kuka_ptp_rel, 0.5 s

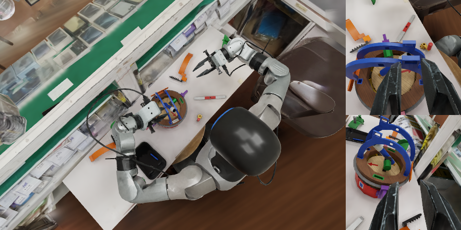R joints -30 -70 34 18 56 -34 71, 278 -147 179, 19 94 -27, 93 -8 36, 20. L joints -58 66 -42 -6 -47 18 -74, 248 49 175, -18 -84 -51, -97 22 -2, 18. Camera 82 155 919, 18 -16 -97, -67 -74 0

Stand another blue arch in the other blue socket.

R: PTP_REL {A1 5.04, A2 0.05, A3 0.69, A4 4.51, A5 11.04, A6 7.27, A7 7.22}
R: GRIP(19.9)
L: PTP_REL {A1 -0.03, A2 0.04, A3 -0.08, A4 0.13, A5 -0.02, A6 -0.14, A7 -0.09}
L: GRIP(0.0)
